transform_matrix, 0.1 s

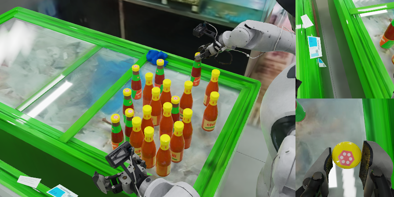R 466 -361 227, 71 -6 -70, -9 -100 -1, 36. L 454 354 286, 94 -24 -26, -25 -97 0, 121. Camera 124 732 998, 36 -64 -68, -87 -49 0
right matrix: 0.695 -0.093 0.713 0.466 -0.069 -0.996 -0.063 -0.361 0.716 -0.005 -0.698 0.227; gripper: 0.036
left matrix: 0.250 -0.247 0.936 0.454 -0.059 -0.969 -0.240 0.354 0.966 0.005 -0.257 0.286; gripper: 0.121

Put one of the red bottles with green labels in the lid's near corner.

right gripper: 0.049
